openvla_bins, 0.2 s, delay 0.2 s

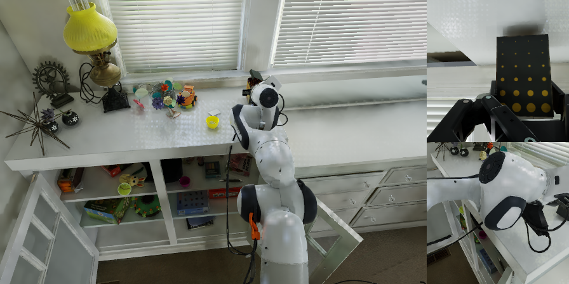R 201 -245 1268, 1 -26 96, -100 -1 1, 59. Camera 793, 1 -71 -71

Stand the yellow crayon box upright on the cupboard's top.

128 128 128 128 127 128 254
